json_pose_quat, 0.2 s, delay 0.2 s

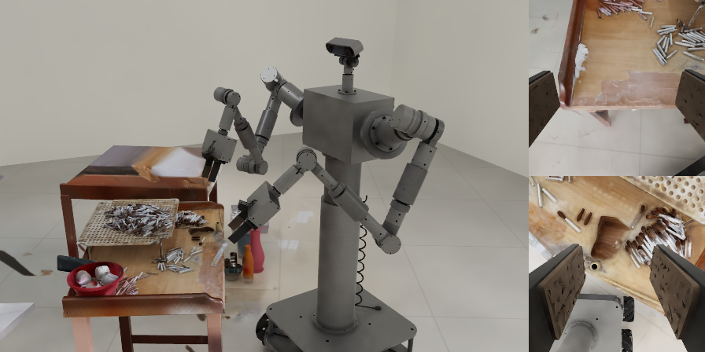R 489 -195 202, 37 1 -93, 4 -100 0, 43. L 607 228 186, 63 -31 -71, -45 -89 -1, 78. Base. Camera 1248 1482 872, -48 -81 -34, -86 51 0
{"right": {"position": [0.489, -0.195, 0.202], "rotation": [0.003, -0.981, -0.022, -0.190], "gripper": 0.043}, "left": {"position": [0.607, 0.228, 0.186], "rotation": [0.086, 0.899, -0.216, 0.372], "gripper": 0.078}, "base": [0.000, 0.000, 0.000]}

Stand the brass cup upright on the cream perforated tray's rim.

{"right": {"position": [0.477, -0.166, 0.123], "rotation": [-0.002, -0.997, 0.069, -0.043], "gripper": 0.032}, "left": {"position": [0.607, 0.229, 0.186]}}
